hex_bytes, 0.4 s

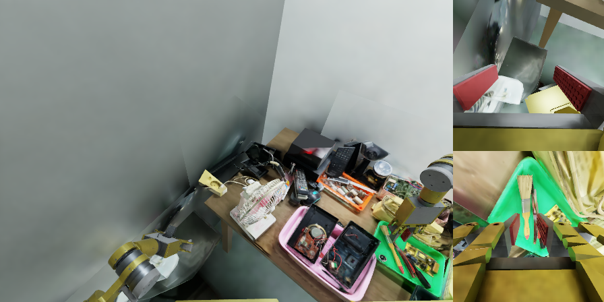R 620 781 306, 8 99 -15, 100 -9 -2, 29. L -182 829 319, 16 88 45, 95 -1 -33, 83. Base. Camera 857, 0 73 68, 100 0 0

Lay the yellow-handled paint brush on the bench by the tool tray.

8837F38967F17FA7F0A26800800800800800800000800800800
